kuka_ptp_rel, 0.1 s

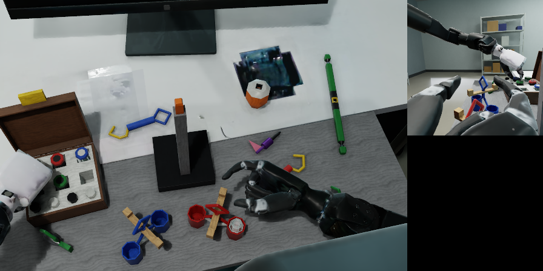R joints -28 -38 53 -10 51 -9 -4, 368 -26 165, -16 96 23, 98 17 -4, 42, tips 3 84 174, 5 148 186, -7 91 119, -27 92 121, -46 95 119. L joints -44 63 -54 4 49 -7 -13, 491 341 55, 18 19 -97, 75 -67 0, 25, tips 14 103 164, 16 153 170, 22 103 108, 41 105 108, 58 110 104. Camera 107 80 868, 47 -10 -88, -20 -98 0

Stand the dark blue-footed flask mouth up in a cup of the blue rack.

R: PTP_REL {A1 0.08, A2 2.73, A3 -1.05, A4 -0.39, A5 3.11, A6 -0.78, A7 -0.51}
R: GRIP(40.7)
L: PTP_REL {A1 0.00, A2 0.00, A3 -0.04, A4 -0.01, A5 0.00, A6 0.15, A7 0.00}
L: GRIP(14.3)
